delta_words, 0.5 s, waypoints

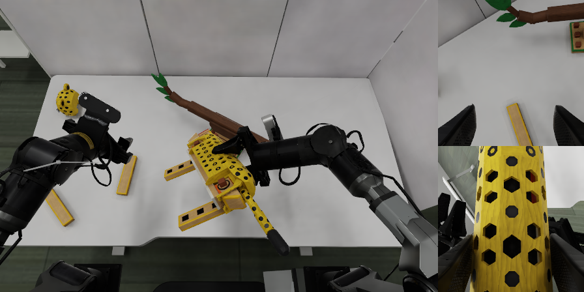R 23 576 239, -86 50 7, 40 76 -51, 62. L -225 571 300, 13 78 61, 87 21 -44, 65. Camera 856, 1 90 43, 100 -2 0

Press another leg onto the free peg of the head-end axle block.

R right 5 up 5 away 2 tipaway 16 ccw 7 tipright 2 close 41 L left 23 down 86 away 1 tipnear 16 ccw 10 tipleft 1 open 1
